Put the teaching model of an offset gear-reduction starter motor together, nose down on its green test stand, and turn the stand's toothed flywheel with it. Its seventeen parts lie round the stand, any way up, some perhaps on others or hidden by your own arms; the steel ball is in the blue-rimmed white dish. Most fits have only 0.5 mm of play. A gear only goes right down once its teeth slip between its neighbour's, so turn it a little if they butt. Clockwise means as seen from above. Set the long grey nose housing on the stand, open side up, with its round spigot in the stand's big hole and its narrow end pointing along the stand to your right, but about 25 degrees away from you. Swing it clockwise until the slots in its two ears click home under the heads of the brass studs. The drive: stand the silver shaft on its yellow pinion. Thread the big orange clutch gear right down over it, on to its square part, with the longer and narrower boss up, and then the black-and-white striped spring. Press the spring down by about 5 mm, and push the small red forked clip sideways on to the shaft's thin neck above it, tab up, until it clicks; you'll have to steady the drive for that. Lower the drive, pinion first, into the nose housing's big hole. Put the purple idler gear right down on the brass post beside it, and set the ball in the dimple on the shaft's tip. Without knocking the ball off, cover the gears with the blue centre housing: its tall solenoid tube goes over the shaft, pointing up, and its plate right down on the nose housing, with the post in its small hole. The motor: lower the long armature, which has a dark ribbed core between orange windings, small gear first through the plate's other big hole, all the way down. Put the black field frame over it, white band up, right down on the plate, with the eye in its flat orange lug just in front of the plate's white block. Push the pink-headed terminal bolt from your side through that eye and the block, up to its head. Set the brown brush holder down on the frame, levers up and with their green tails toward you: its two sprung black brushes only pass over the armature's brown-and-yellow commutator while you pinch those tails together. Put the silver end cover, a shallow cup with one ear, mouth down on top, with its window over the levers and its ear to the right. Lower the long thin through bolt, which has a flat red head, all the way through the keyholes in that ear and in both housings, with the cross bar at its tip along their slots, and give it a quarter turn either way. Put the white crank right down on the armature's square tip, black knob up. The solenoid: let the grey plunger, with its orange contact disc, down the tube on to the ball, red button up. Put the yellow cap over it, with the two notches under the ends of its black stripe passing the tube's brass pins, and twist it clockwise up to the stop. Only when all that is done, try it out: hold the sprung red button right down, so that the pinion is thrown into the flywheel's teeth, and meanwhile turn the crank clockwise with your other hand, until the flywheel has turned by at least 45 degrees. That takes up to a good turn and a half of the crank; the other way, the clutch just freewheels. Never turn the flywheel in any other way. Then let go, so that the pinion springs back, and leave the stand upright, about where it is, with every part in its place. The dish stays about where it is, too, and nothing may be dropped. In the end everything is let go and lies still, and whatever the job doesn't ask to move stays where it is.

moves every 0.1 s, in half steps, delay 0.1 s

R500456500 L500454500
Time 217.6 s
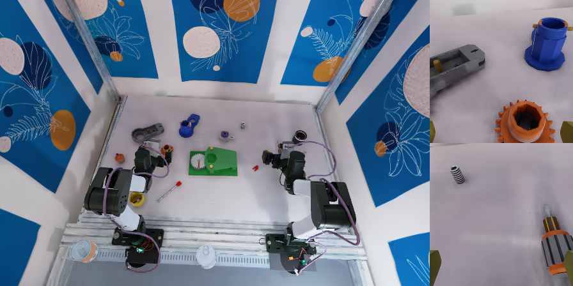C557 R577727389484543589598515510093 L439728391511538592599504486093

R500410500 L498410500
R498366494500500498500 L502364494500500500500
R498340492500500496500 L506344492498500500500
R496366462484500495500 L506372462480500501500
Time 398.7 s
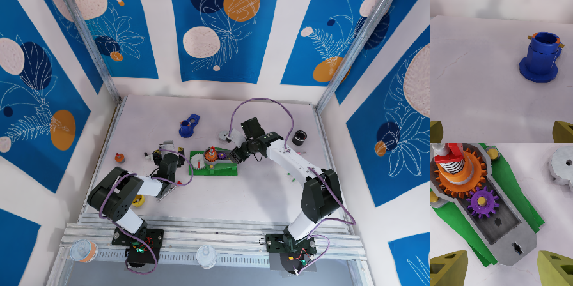C557 R528713376462586533562497579050 L452724387486534593599501514081

R582514462488536497500
R586506462490538496500
R588504464492540496500
R582510462490538496500
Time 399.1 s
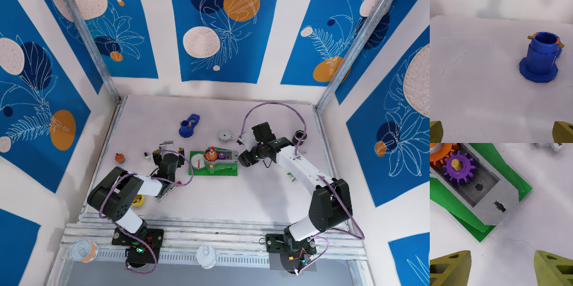C557 R539714372468588536574500567046 L452724387486534593599501514081

R586512462490538496492
R588514462488538499492
R582514462488536499495
R582514462490538498500
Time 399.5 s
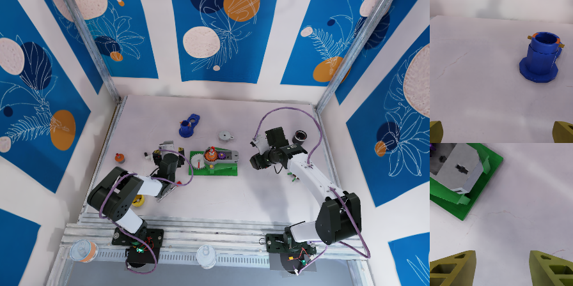C557 R553714368475589539585501552038 L452724387486534593599501514081

R582518460490538496500
R578518460490536496500
R580520460490536496500
R582522460490536498500
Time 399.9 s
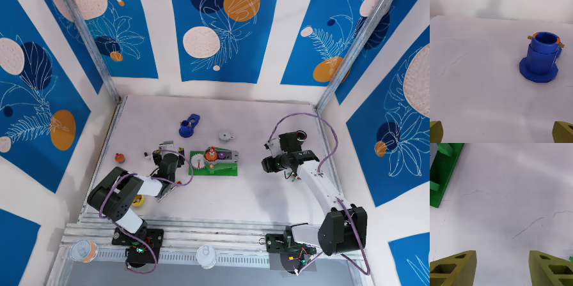C557 R566715365483589541593502536038 L452724387486534593599501514081

R578522462490534498500
R578524462490534498500
R578524462490534498500
R574526463490532498500
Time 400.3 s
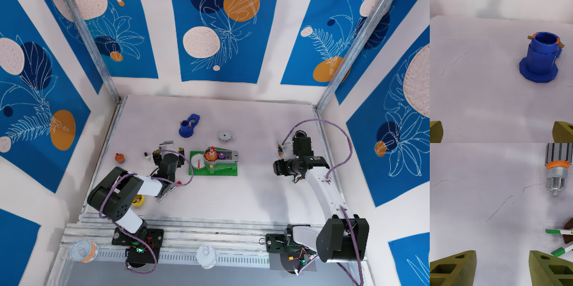C557 R579717361491590542598502518038 L452724387486534593599501514081

R574528465490532498493
R576528464492532498493
R574528465492532498500
R575528467494532498500
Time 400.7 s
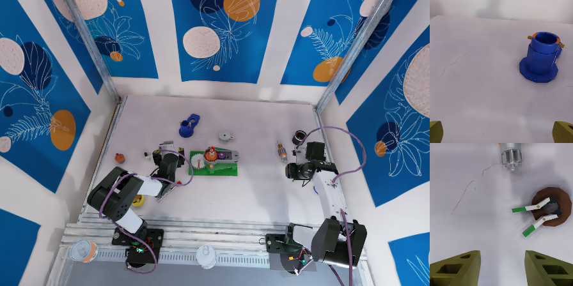C557 R592720357499591541600502498031 L452724387486534593599501514081

R575528471494530498500
R573528475496530498500
R577526476498530496495
R579530478496530496495
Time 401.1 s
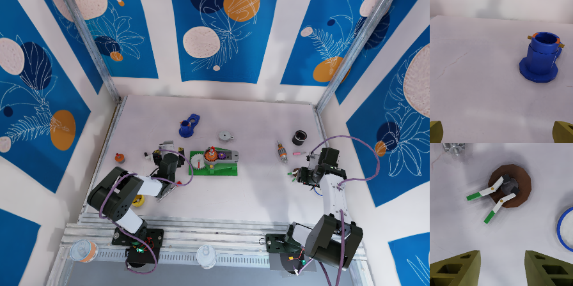C557 R606723352507592538597502477029 L452724387486534593599501514081

R581532478494530496500
R553528488496518496500
R545528488496514498500
R542526488496514498500
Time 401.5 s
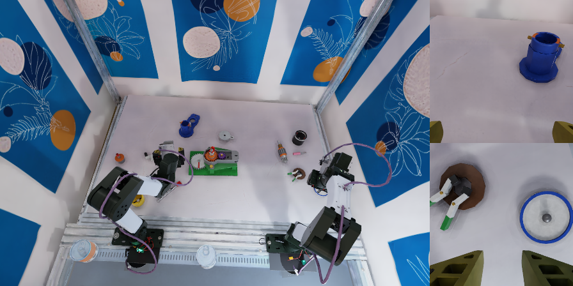C557 R616726349513593535593501463027 L452724387486534593599501514081

R547528484494516498500
R532524489494510498500
R526520491496508498500
R524520491496508500500
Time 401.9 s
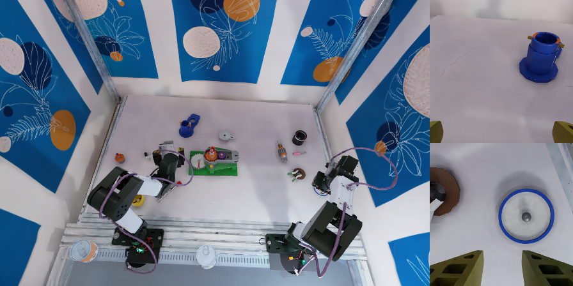C557 R622728347516593533589501455027 L452724387486534593599501514081

R526520491496508500500
R524520491494508500500
R520518493496506498500
R520516495496506498500
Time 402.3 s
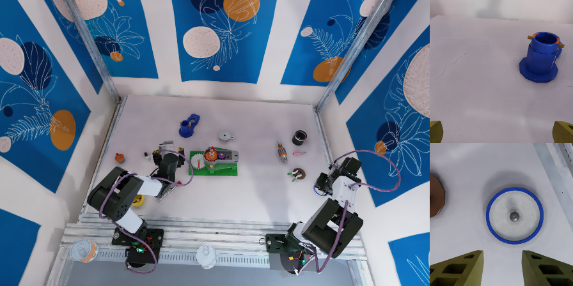C557 R625729345517594531587501451027 L452724387486534593599501514081

R522514495496506498500
R520516493496506500500
R516512495
R510508500
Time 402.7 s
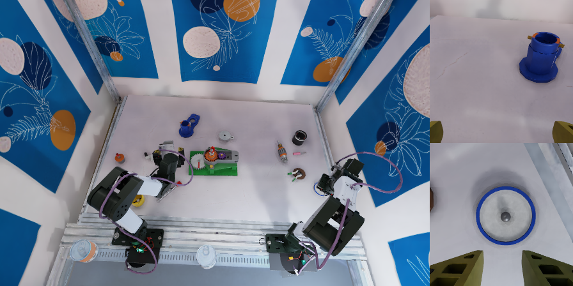C557 R627731344517594529585500448027 L452724387486534593599501514081

R506508504
R506508504
R506508504
R506508502
R504506502
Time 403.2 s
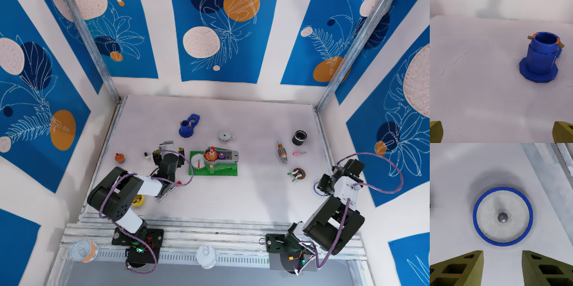C557 R628731344517594529585500448027 L452724387486534593599501514081

R504502502
hold
hold
hold
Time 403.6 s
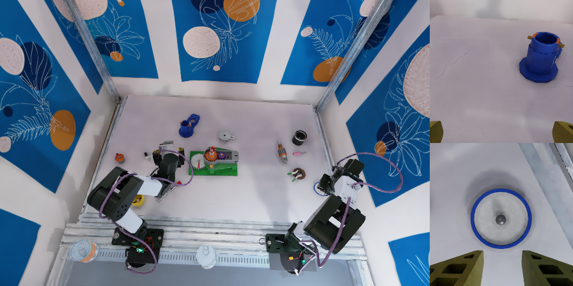C557 R628732344518594528585500447027 L452724387486534593599501514081

hold
R502516506
R503528512
R503536514
R500530508
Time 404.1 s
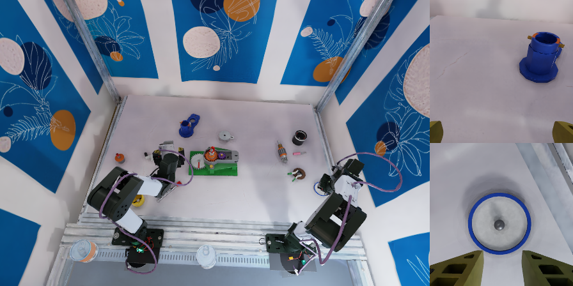C557 R630734346518594528585499447027 L452724387486534593599501514081

R498526506
R498522506
R496526506
R494526504
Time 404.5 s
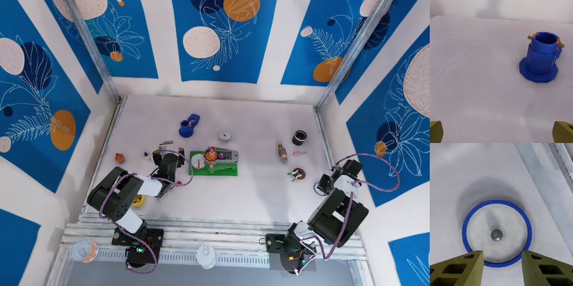C557 R631737347519594529585499447027 L452724387486534593599501514081

R494526504
R494524504
R492522504
R492518502
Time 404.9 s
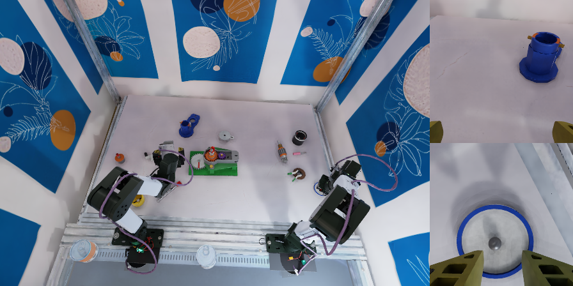C557 R632740348519594529585499447027 L452724387486534593599501514081

R490512500
R488510499
R488510499
R488510497
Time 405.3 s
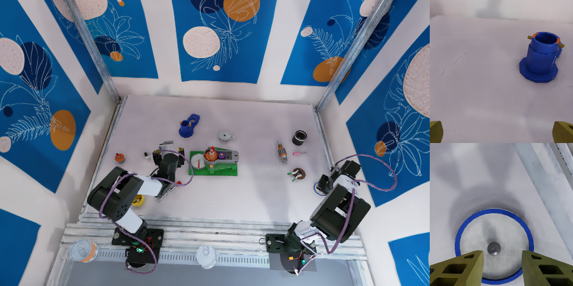C557 R632740348519594529585499447027 L452724387486534593599501514081

R490508498
R494506498
R496502500
hold
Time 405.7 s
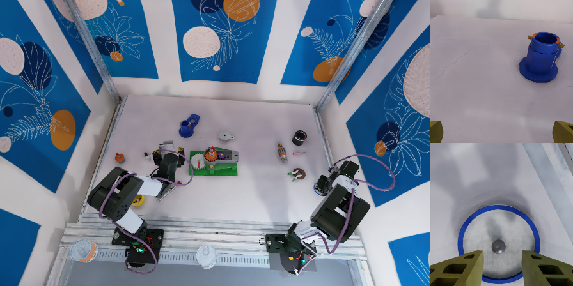C557 R630741348518594528585499448027 L452724387486534593599501514081

R500506502
R500512502
R502516504
R502518506
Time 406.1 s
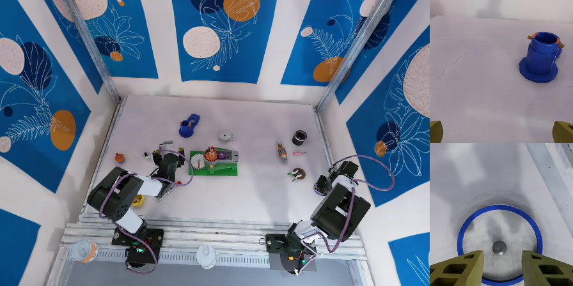C557 R630743348518594528585500447027 L452724387486534593599501514081

R504514508
R504508508
R504502506
R504498504
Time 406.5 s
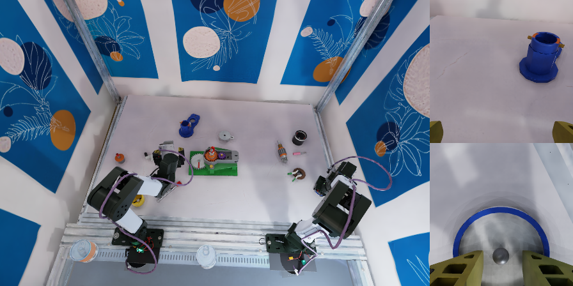C557 R630745348518594528585500447027 L452724387486534593599501514081

R504498502
hold
hold
R502500500500498500481
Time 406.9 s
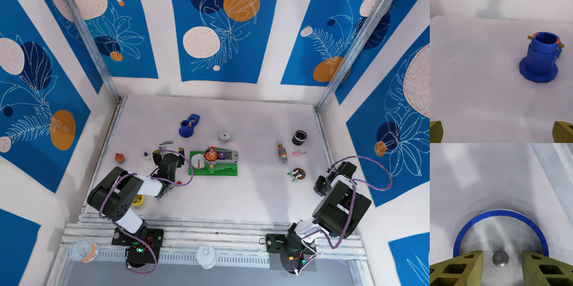C557 R631745349518594528585500447027 L452724387486534593599501514081

R502500500500498500481
R502498500500500500490
hold
hold
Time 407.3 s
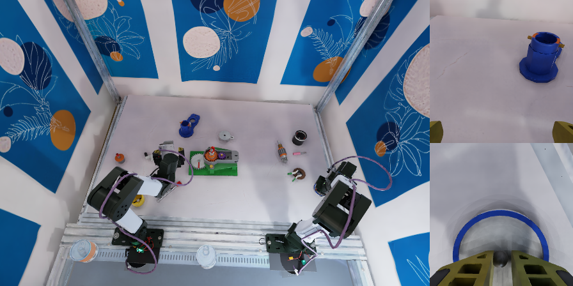C557 R631745349518594528585500447011 L452724387486534593599501514081

hold
R502498502500500500505
hold
hold
hold
